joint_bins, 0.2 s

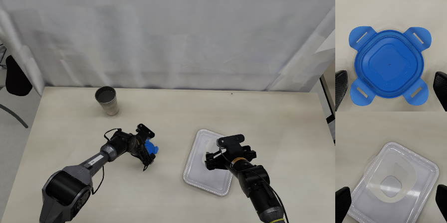R joints 12 72 -51 -3 36 2, 324 -230 213, 59 13 -80, 22 -98 0, 99. L joints -28 122 -80 -9 38 20, 384 69 35, 17 -18 -97, -68 -74 1, 99. Camera 64 -37 992, 47 0 -88, 1 -100 1

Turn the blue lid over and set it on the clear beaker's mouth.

128 128 128 128 128 128 254 128 131 129 127 123 129 254
